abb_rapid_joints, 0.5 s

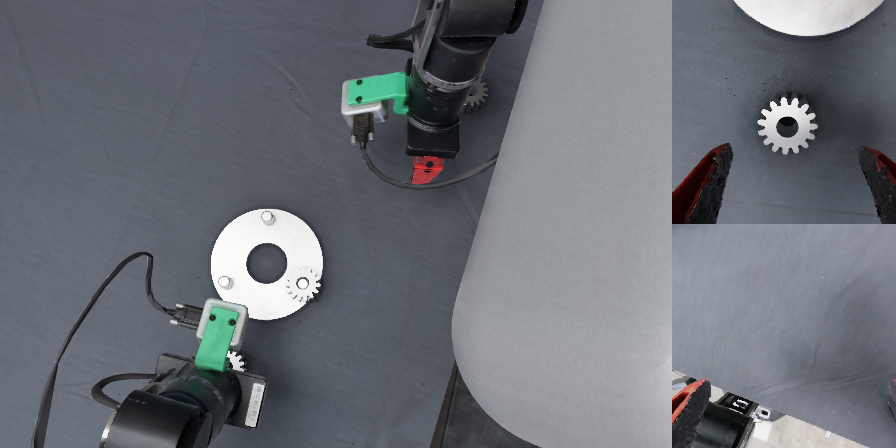R joints 17 134 -22 -30 -88 96, 201 -159 116, 3 22 -98, 25 -95 -21, 90. L joints -20 141 -53 25 78 -3, 335 143 66, 2 -19 -98, -100 -8 -1, 70. Camera 223 87 779, 6 -20 -98, -96 -29 0
T_ROB_R: MoveAbsJ [17.2,134.1,-22.3,-30.2,-88.3,96.0], vmax, fine, tool0;
T_ROB_R: g_MoveTo 90.1;
T_ROB_L: MoveAbsJ [-19.7,141.0,-53.1,24.6,78.4,-2.9], vmax, fine, tool0;
T_ROB_L: g_MoveTo 69.8;

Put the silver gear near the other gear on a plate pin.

T_ROB_R: g_MoveTo 89.9;
T_ROB_L: MoveAbsJ [-13.8,143.6,-60.1,28.7,76.1,4.8], vmax, fine, tool0;
T_ROB_L: g_MoveTo 70.2;
